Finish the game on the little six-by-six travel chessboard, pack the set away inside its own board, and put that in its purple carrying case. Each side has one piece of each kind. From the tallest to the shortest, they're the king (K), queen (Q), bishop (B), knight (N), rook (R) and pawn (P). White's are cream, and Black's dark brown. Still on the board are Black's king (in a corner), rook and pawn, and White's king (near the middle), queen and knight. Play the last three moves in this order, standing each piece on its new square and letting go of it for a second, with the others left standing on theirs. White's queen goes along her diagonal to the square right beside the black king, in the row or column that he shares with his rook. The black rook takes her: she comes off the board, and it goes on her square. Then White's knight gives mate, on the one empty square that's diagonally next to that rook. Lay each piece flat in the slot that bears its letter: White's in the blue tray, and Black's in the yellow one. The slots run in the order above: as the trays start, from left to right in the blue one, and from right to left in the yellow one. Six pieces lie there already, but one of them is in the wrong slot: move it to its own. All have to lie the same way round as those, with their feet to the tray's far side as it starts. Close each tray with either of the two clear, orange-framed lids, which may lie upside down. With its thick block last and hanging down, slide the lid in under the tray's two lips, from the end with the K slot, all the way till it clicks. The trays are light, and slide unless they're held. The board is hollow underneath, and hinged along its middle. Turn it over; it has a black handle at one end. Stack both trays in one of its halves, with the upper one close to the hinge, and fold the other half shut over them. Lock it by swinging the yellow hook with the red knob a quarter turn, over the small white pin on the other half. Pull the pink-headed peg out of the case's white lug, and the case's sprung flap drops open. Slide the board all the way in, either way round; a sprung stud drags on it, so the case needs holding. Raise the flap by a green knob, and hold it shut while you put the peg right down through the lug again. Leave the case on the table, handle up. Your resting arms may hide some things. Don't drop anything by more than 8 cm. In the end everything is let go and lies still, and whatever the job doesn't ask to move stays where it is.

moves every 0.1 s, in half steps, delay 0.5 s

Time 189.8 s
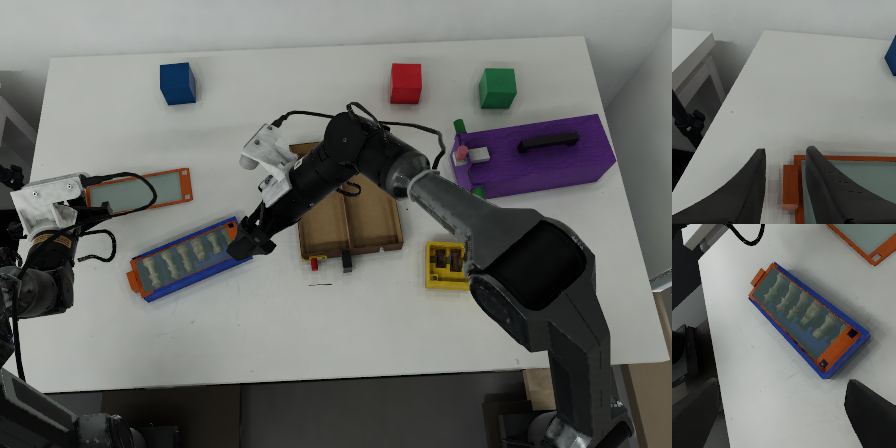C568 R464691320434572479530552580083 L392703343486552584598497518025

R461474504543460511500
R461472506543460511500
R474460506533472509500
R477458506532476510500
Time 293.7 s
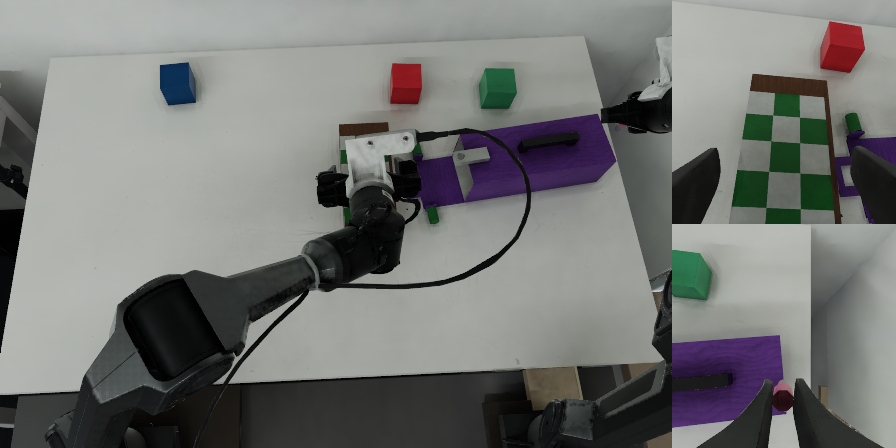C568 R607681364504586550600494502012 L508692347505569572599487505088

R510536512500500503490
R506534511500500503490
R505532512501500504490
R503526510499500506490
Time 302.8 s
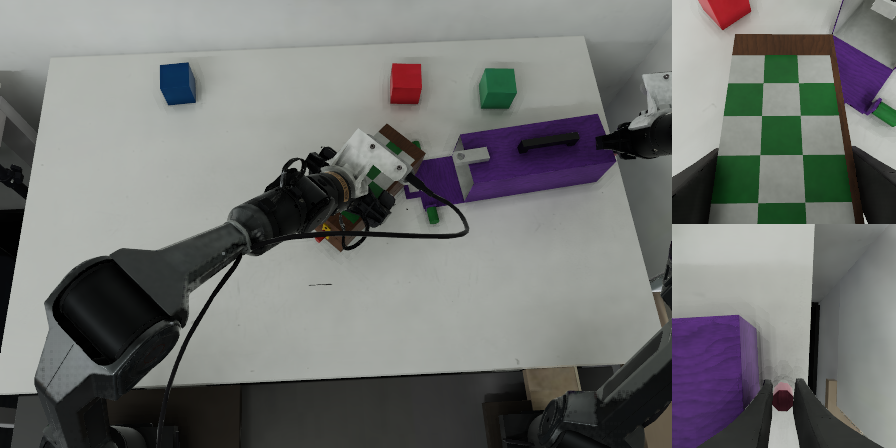C568 R614704365498590543600500504012 L509698345542582540571499429080

L512488527499532483490
L515488521496534483490
L518486516493534482490
L522482513492534481490
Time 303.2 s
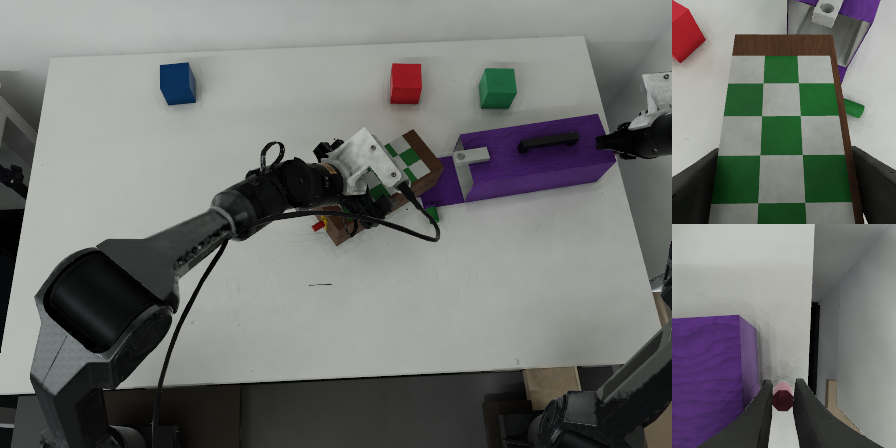C568 R614704365498590543600500504012 L512696346556577529549497413080

L522478511492520481490
L521476506489504481490
L522474505489492481490
L525472508489488478490
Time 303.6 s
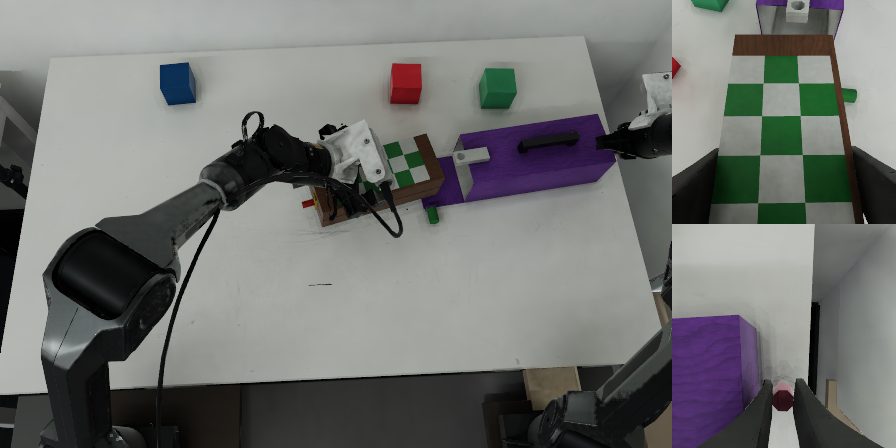C568 R614704365498590543600500504012 L512697349562577515523500403080

L525472508489486478490
L525470508489486478490
L525472508489486478490
L522474508489488481490
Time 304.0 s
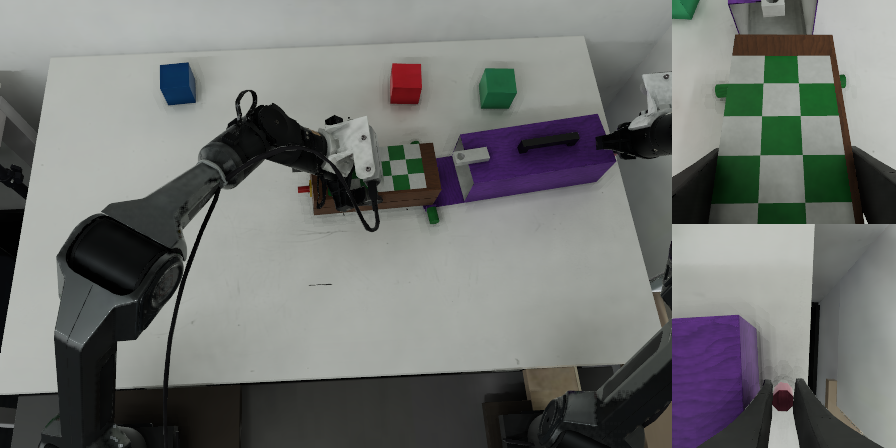C568 R614704365498590543600500504012 L512698350563578504507500400080

L519478505492490484490
L515482503493492488490
L511488501494494489490
L507492499496496493490
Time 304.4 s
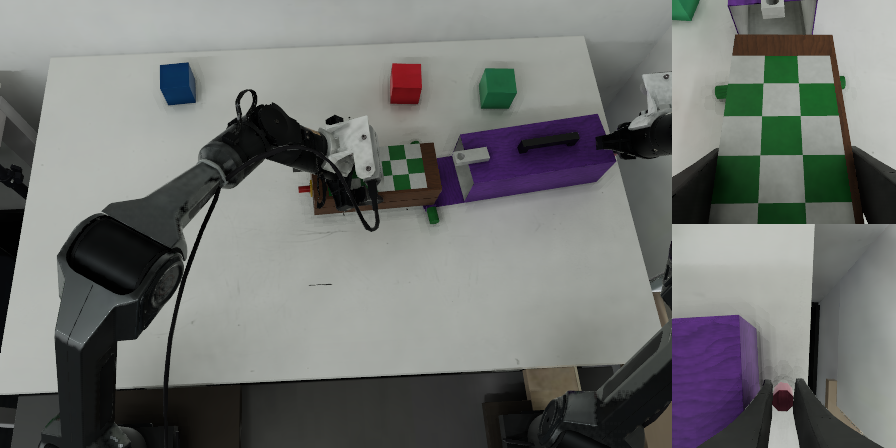C568 R614704365498590543600500504012 L512697350564577504507500400080

L504496499
hold
hold
hold
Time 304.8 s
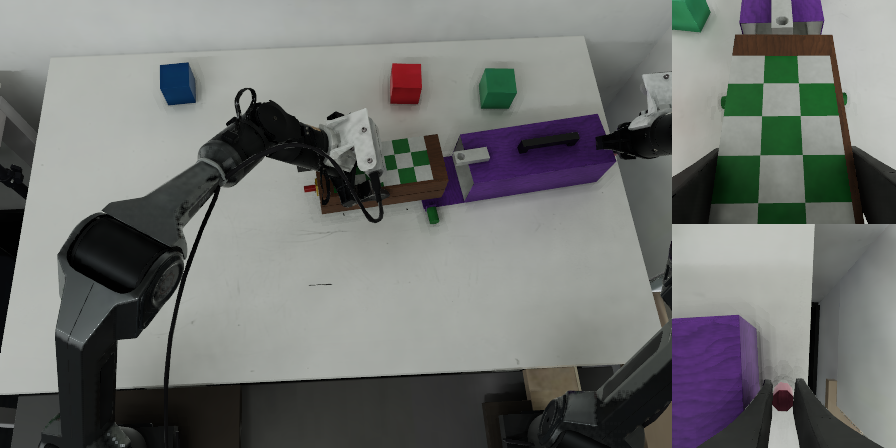C568 R614704365498590543600500504012 L514695351568573505511497401080

hold
hold
hold
hold
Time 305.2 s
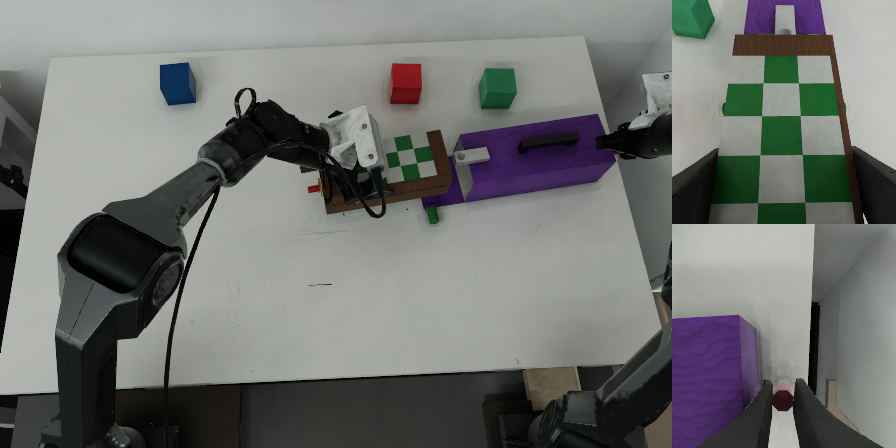C568 R614704365498590543600500504012 L515694351570571505512495401080

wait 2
L503508500
L507518499498500501490
L507528499
L510536499
L510536499
L513534500
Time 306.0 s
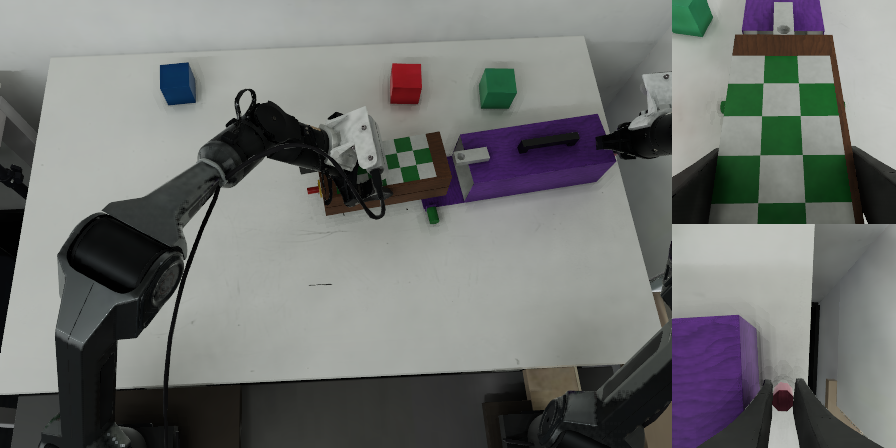C568 R614704365498590543600500504012 L515695351570572505512495401080

L520524499
L526514499
L527506498
L527508498
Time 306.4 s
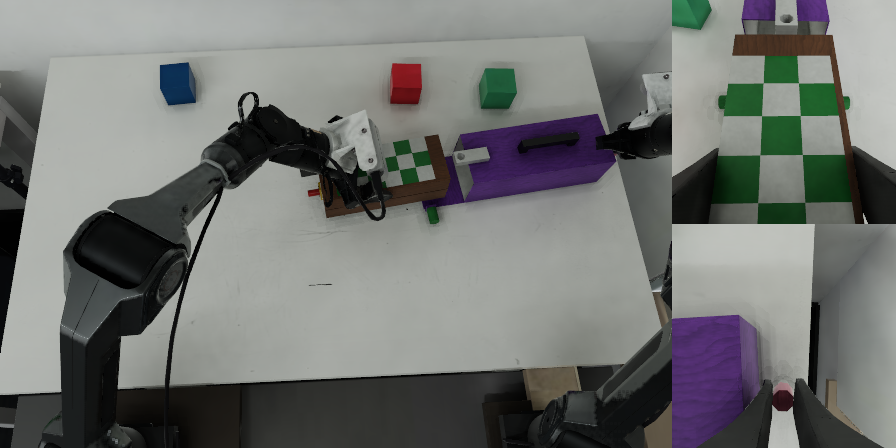C568 R614704365498590543600500504012 L515698351569572505513494401080

L526508499
L526508499
L524508498
L519508497
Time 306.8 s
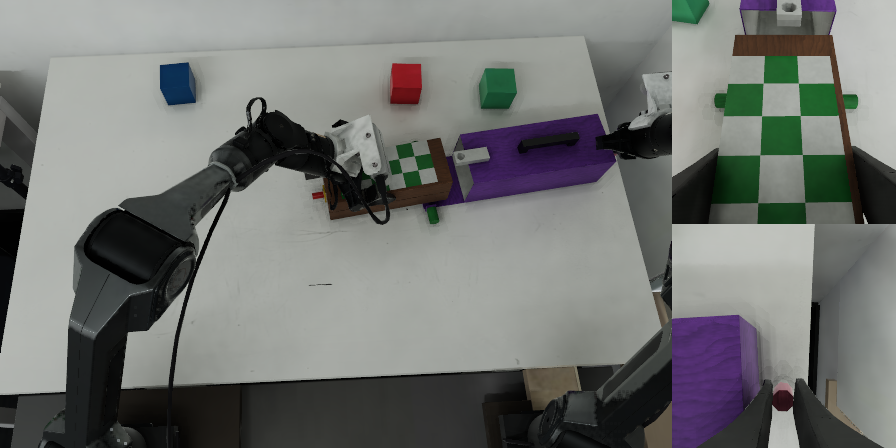C568 R614704365498590543600500504012 L517701352569572505513495401080

L517508496
R497502497 L516508494
R496502498 L515508493
R496502498 L514508491
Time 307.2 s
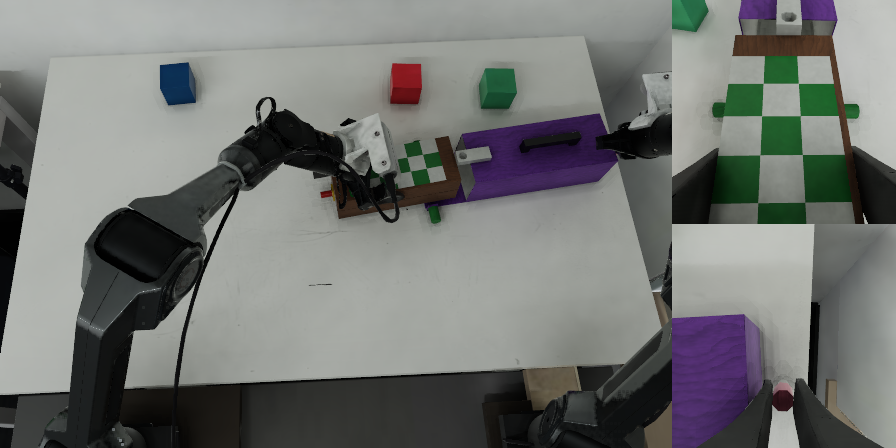C568 R614704365498590543600500504012 L520701352570571505513494401080

R496502498 L514508491
L508506494
L502506499
L497504500
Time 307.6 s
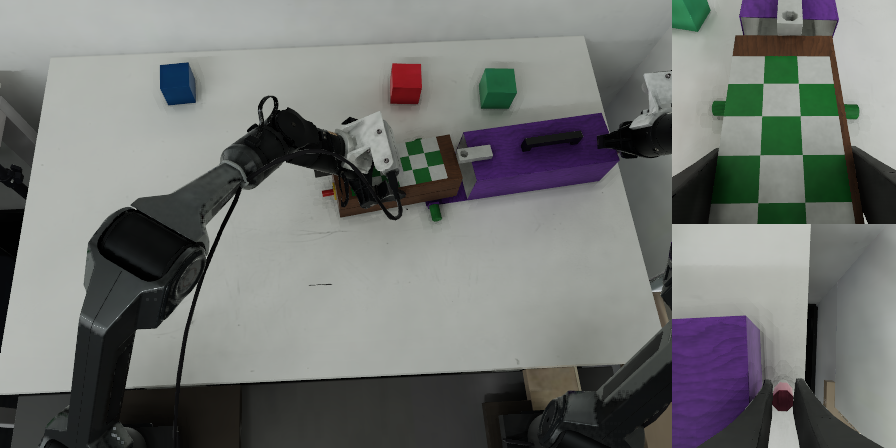C568 R614704366499590543600499504012 L520701353570571505514494401080

L497504500
L497504500
L497504500
L497504500
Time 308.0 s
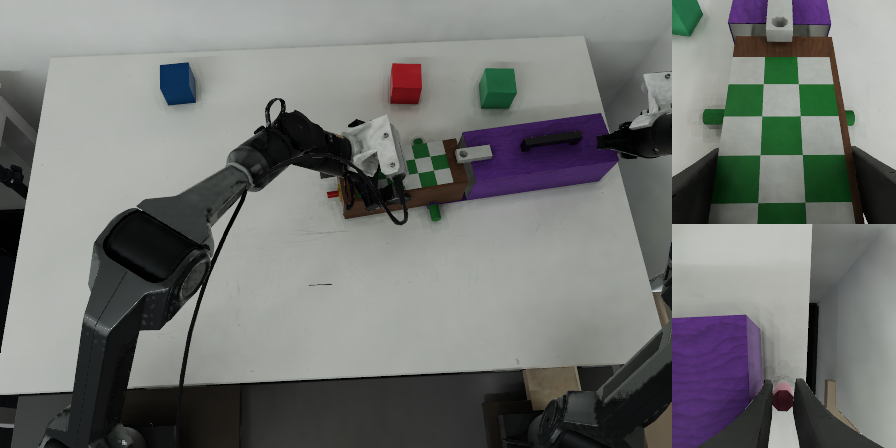C568 R614704365499590543600499504012 L523702352570572505512495401080

L497504500
L497502500
L497504500
L497504500
hold
hold
L498502504
L501502507499502498490
L504500507
L506500508500506497490
L502500506
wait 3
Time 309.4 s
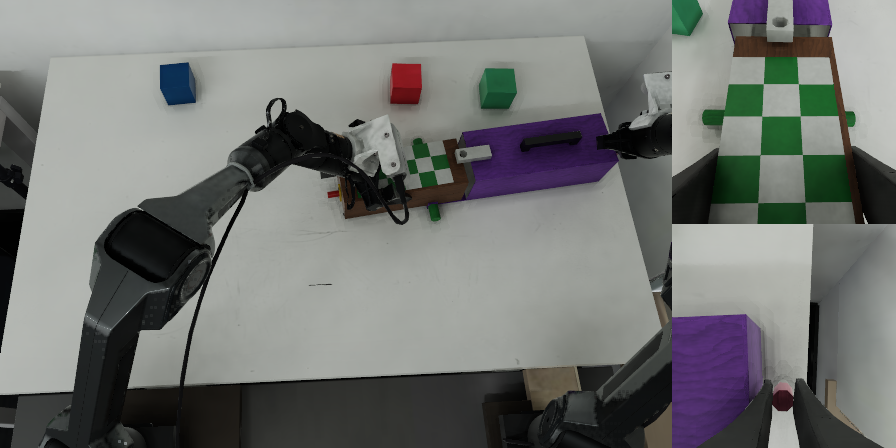C568 R614704365499590543600500504012 L523702352570572505512495401080

hold
hold
hold
hold
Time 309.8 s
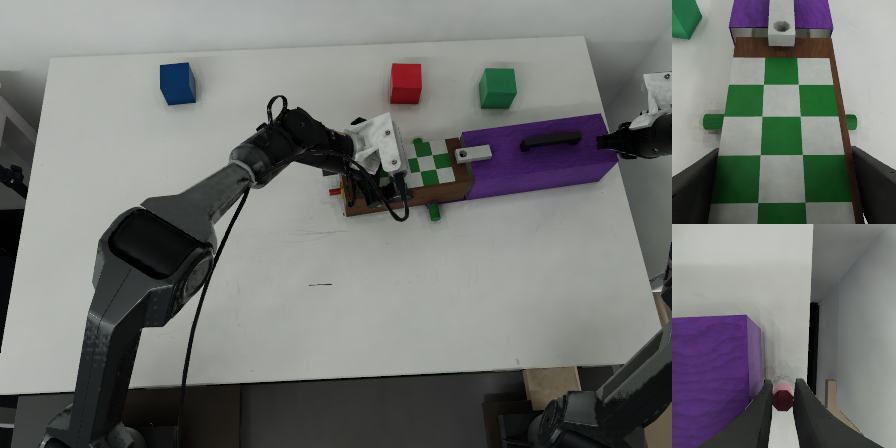C568 R614704365499590543600500504012 L524702353570571504511494401080

hold
hold
L501498502
L501498502500498503490
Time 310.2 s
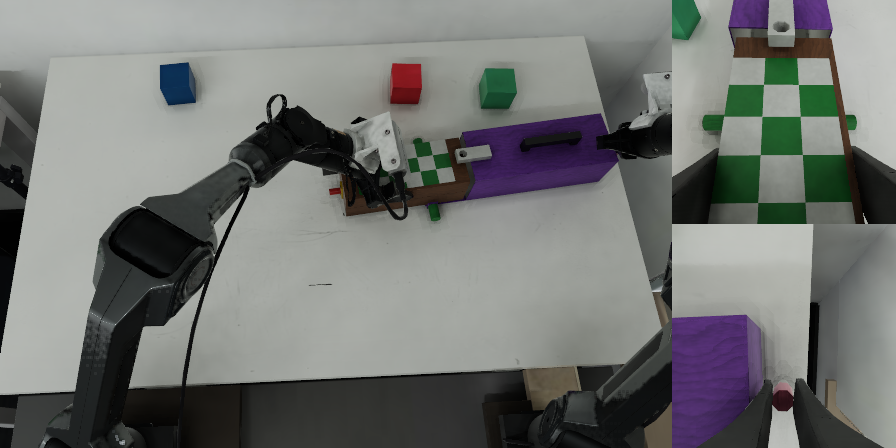C568 R614704365499590543600500504012 L524702353570571503510494401080

L503496503499498506490
L503494503498498507490
L507494505
L508494504
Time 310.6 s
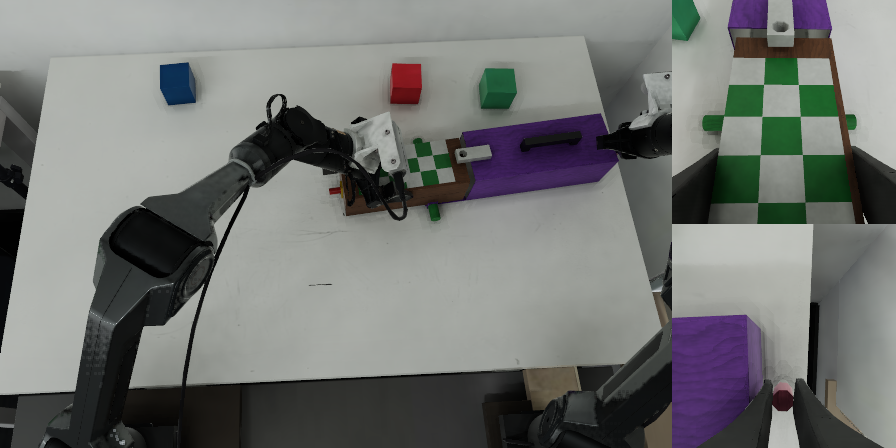C568 R614704365499590543600500504012 L524702353571571503510494401080

L514496504
L520496502
L517496502
L520494499
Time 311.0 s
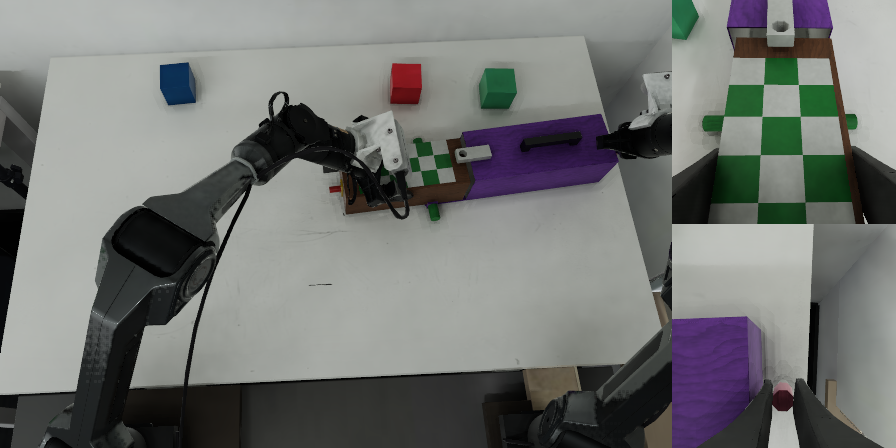C568 R614704365499590543600500504012 L524702353569572502509494401080

L522494498
L522494498
L517496496
L515496493
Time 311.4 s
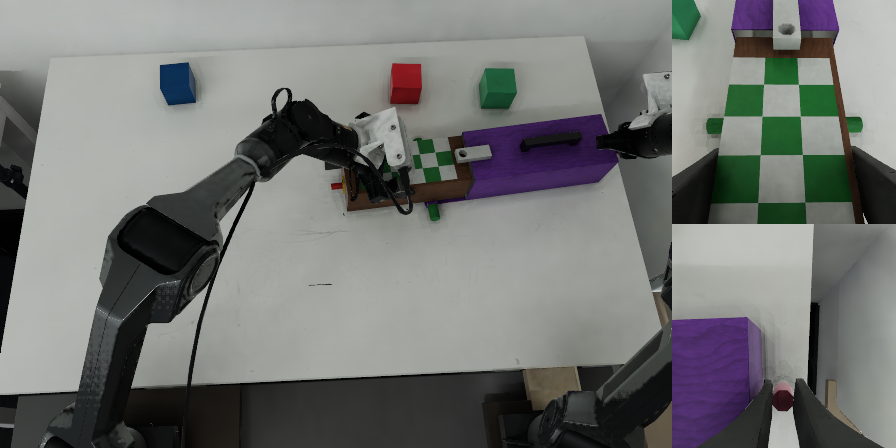C568 R614704365499590543600500504012 L525702355568573502509494401080

L512496493
L514496491
L514496491
L513496494
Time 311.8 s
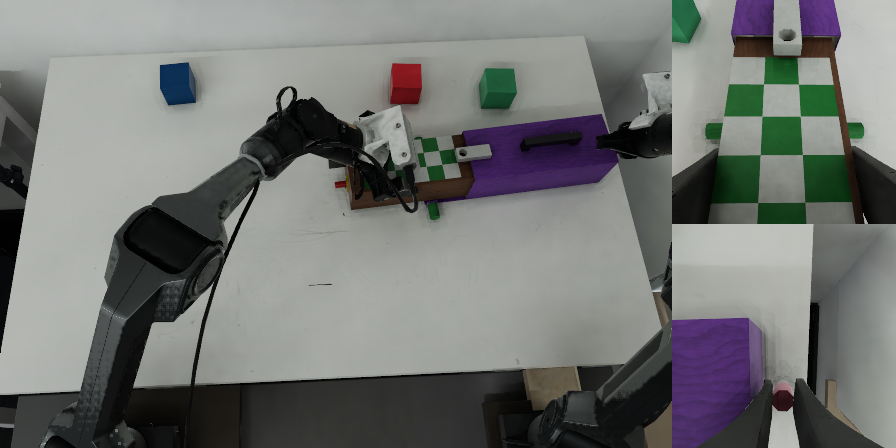C568 R614704365499590543600500504012 L526702355568573502509494401080

L512496493
L509496495
L503496497
hold
hold
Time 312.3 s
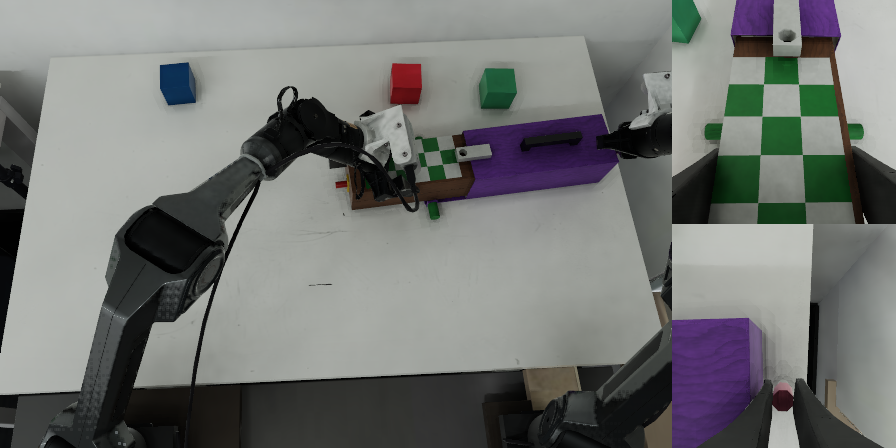C568 R614704365499590543600499504012 L527702355568573502510494401080

L511496501
L524496504
L532496504
L535496505502502499490
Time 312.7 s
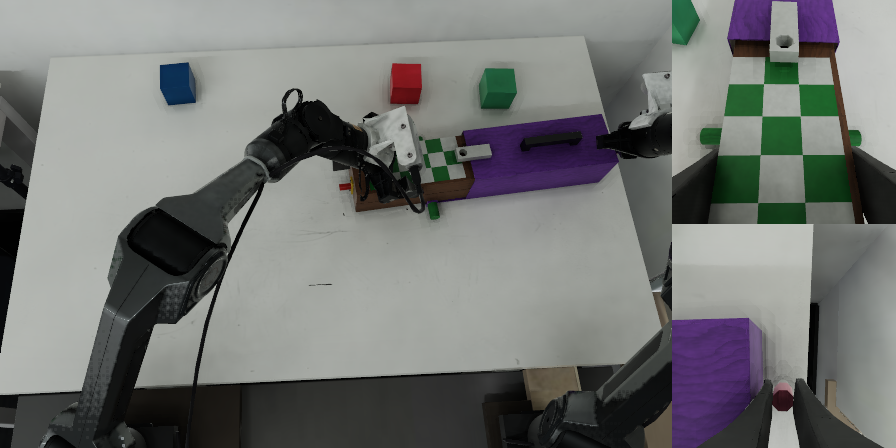C568 R614704365499590543600500504012 L528702355568573502511493401080

L535496507
L539496506
L539494504
L537494503
L534494503
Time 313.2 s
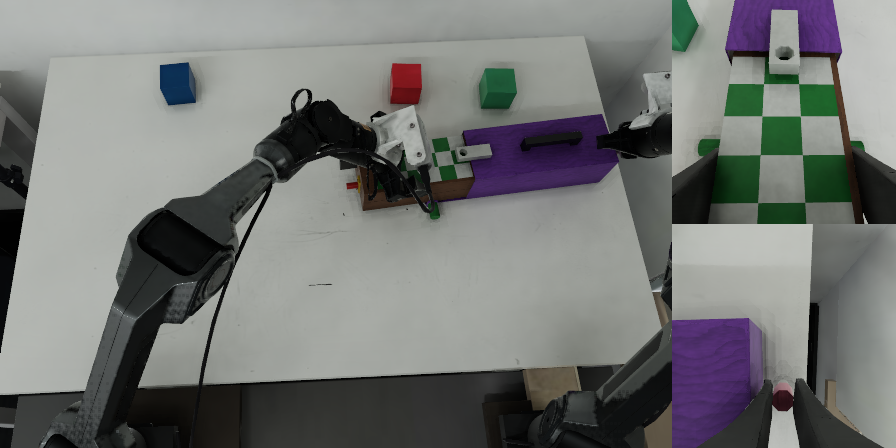C568 R614704366499590543600499504012 L531702355568574503510494401080

L523494502
L520496502
L520494502
L523494502
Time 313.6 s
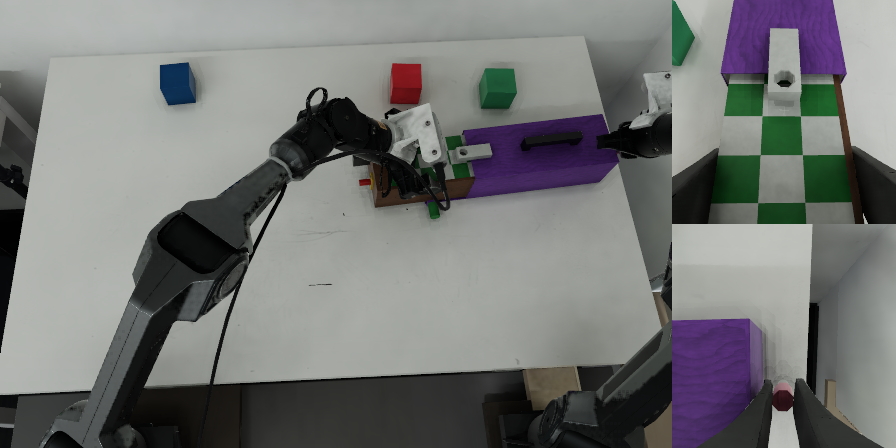C568 R614704366499590543600499504012 L536702356567574502509495401080

L523494502
L523494502
L517494502
L511494501
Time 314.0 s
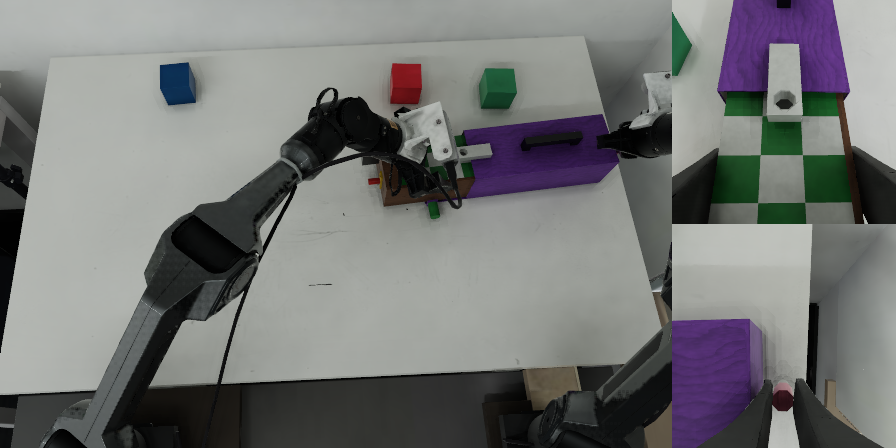C568 R614704366499590543600499504012 L540702357567574502509494401080

L508494501
L507496499
L507496499
L506494501
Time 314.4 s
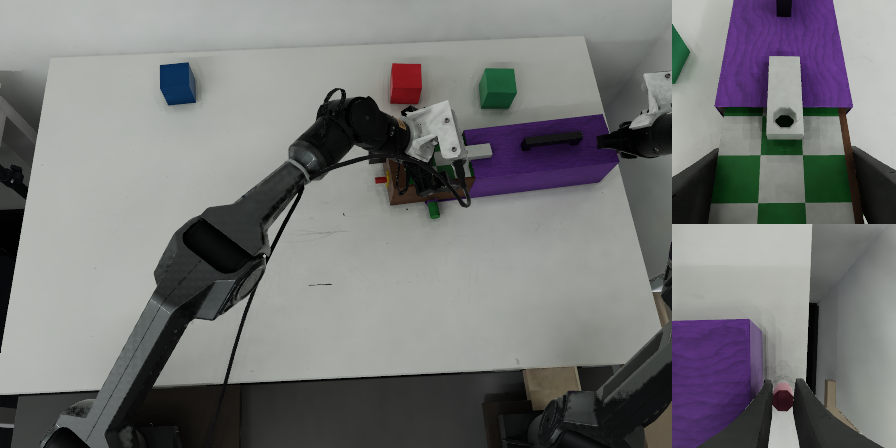C568 R614704366499590543600499504012 L543702357567574502509494401080

L506496501
L506496501
L506496501
L506496501
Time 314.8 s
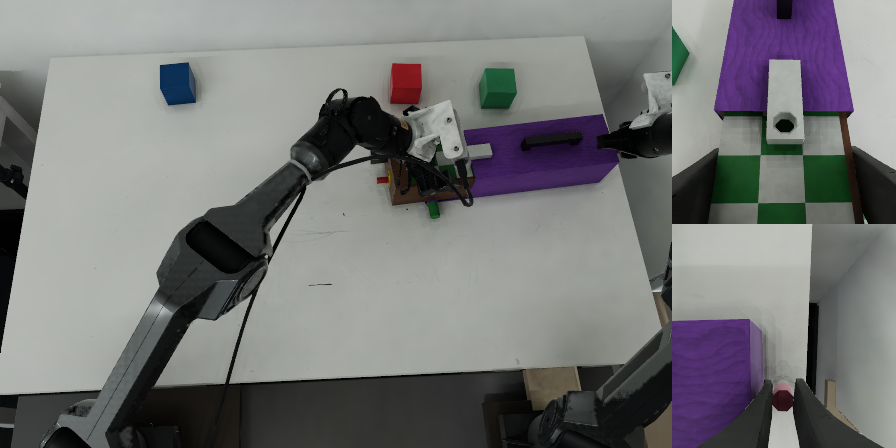C568 R614704366499590543600499504012 L543702357567574502509494401080

L506496501
L503496500
L503496500
L503496500
L503496500
L503496500
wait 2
L501498502500502500514
L500498500500502500509
L498496501500500500508
L488504505
L485506507
L487506506
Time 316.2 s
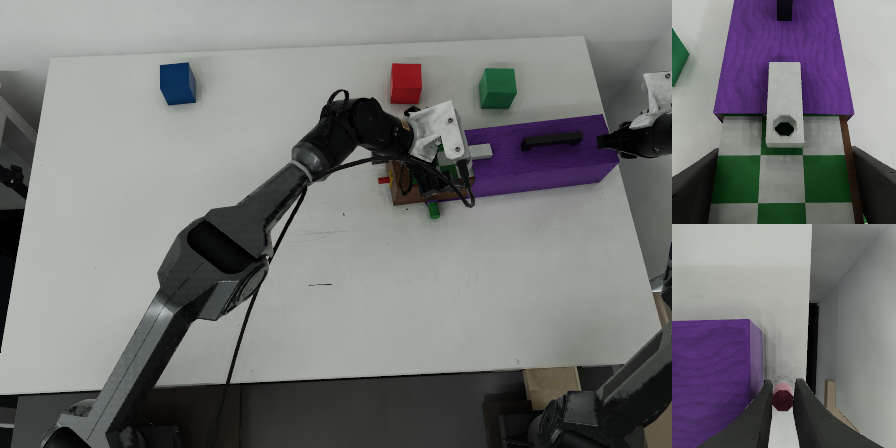C568 R614704366499590543600499504012 L544702357567574502510494401080

L487506506
L490482503
L491456502
L482438497495500504500
L471428493493498504500
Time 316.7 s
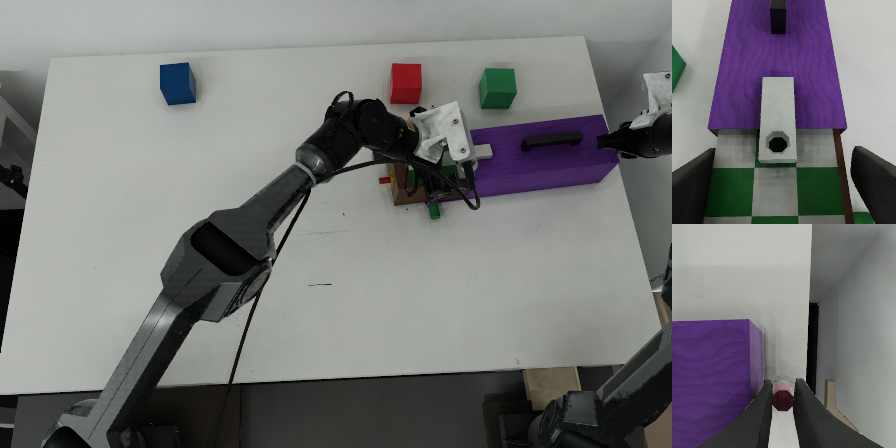C568 R614704366499590543600499504012 L546701356568573502509495401088

L447440487488492495500
L431456482484484484500
L438480492489484483500
L438488497489480478460
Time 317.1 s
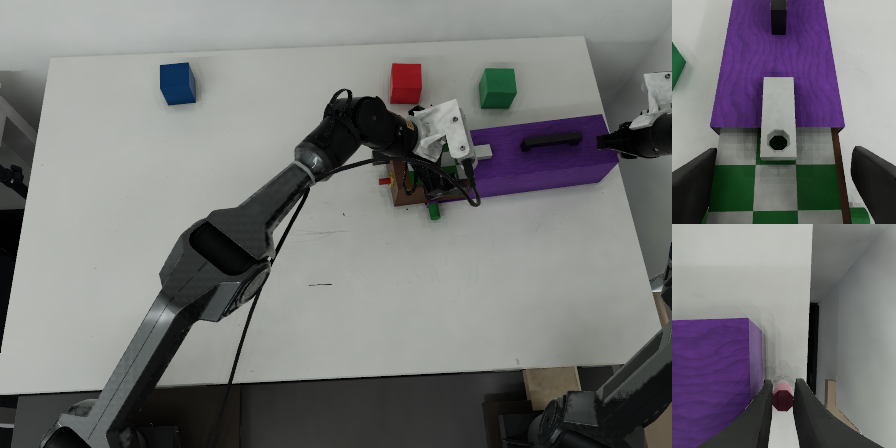C568 R614704365499590543600500504012 L545699356568574501509493401088

L431488492490480475460
L443490491489484478460
L438500492489484478460
L433512485486484477460
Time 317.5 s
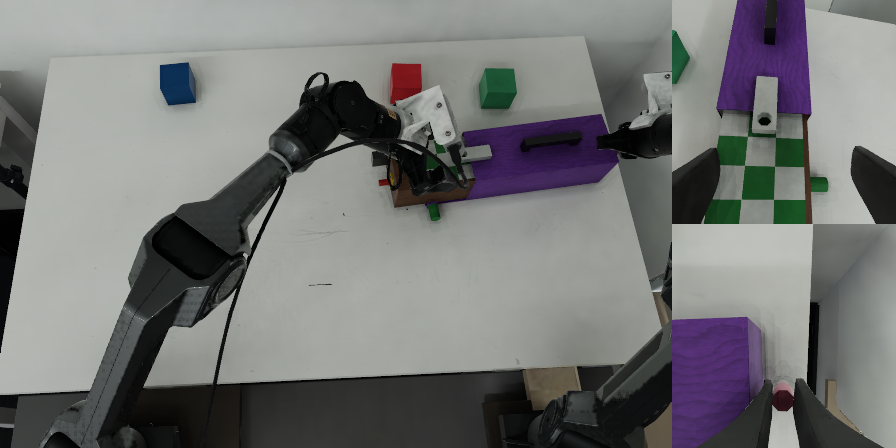C568 R614704365499590543600500504012 L537689352570572498513484402088

L438542482489490481474
L450562484491494486493
L467566486495500491500
L480562483495504494500
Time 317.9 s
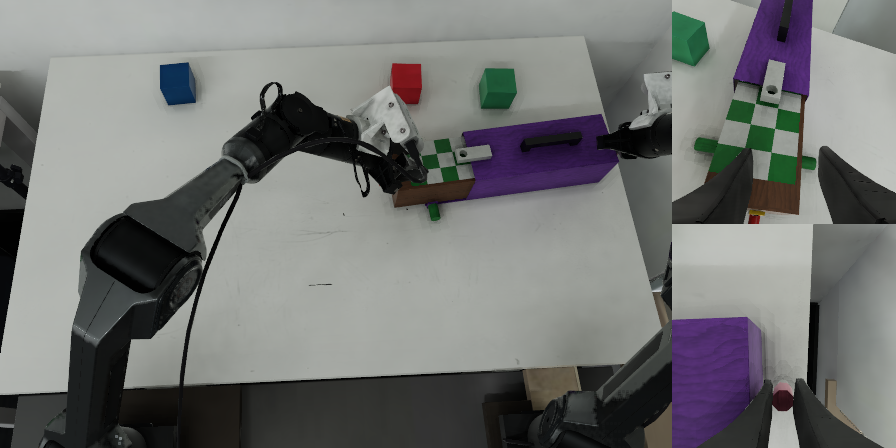C568 R614704365499590543600500504012 L526687350578562502522476406035

L489558483495508494500
L493560482493508495500
L495556481492510496500
L498550478492510496500
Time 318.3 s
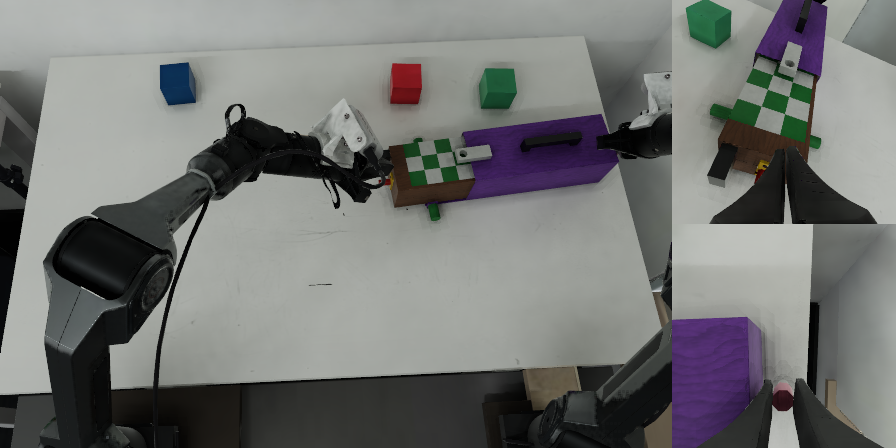C568 R614704365499590543600500504012 L516692349582556508529470409000

L499544477492510496500
L499540477493510495500
L499538477492510494500
L501538479491510495500
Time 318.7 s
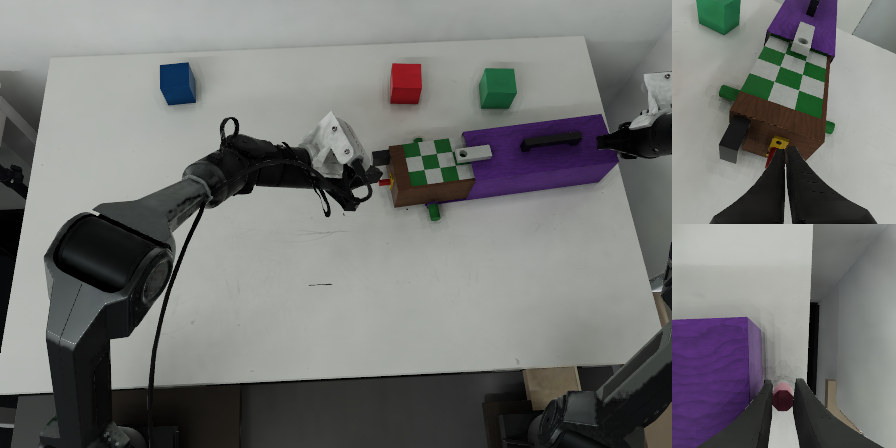C568 R614704365499590543600500504012 L513698349583555510531472409000

L502536477491510495500
L504530476491510495500
L505526475492510494500
L506522476492510494500
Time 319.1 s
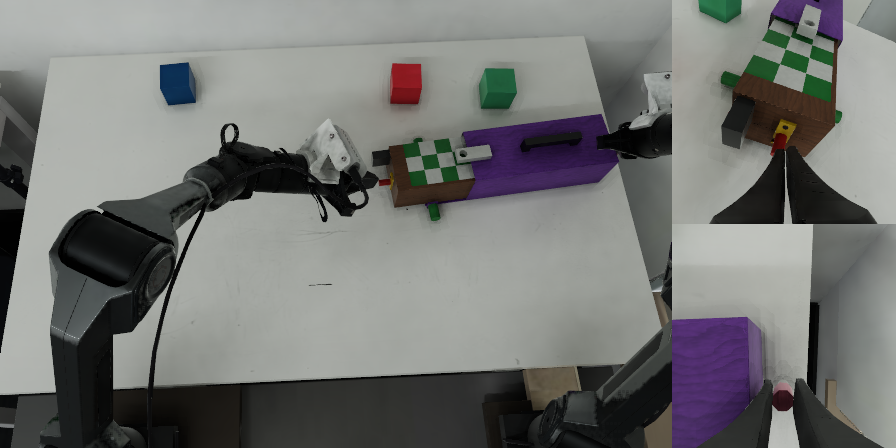C568 R614704365499590543600500504012 L512702349582556511531472409000

L506520476492510494500
L506520476492510494500
L506520476492512494500
L508514478492510494500
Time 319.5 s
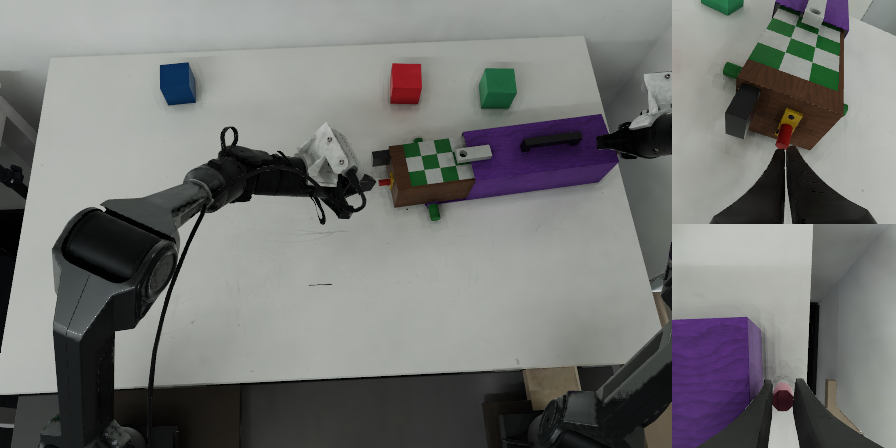C568 R614704365499590543600500504012 L511704349582556511531472409000

L507504481494510492500
L507496486496508495500
L504496492
L503498497
